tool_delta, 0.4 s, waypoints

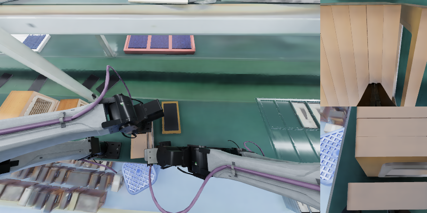R -36 504 -62, -65 76 -5, -8 0 100, 22. L -95 448 57, -1 100 -2, 100 1 7, 0. Camera 568, -2 94 35, 100 2 0

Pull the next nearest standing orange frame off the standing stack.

R517510425499530501478 L500499491500500500500
